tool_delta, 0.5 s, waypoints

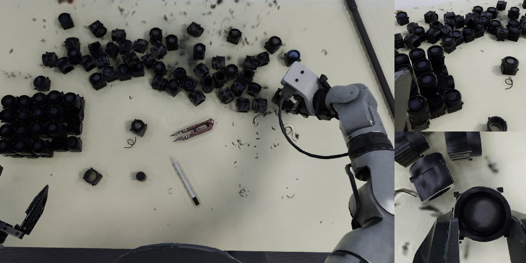R 187 694 249, -50 80 34, 57 0 82, 27. L -285 544 53, 35 26 90, 93 -1 -36, 80. Camera 731, 0 97 24, 100 0 0

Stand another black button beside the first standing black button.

R551482395501502501493 L500500500
